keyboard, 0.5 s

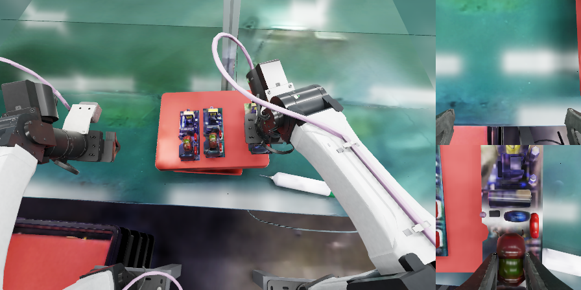R 110 496 276, 1 93 36, 100 -2 3, 21. L -299 498 238, 2 92 40, 100 0 -5, 89. Camera 696, 0 90 44, 100 0 0

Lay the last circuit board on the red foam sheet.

R> a21 f4 w3 x14 L> d1 w1
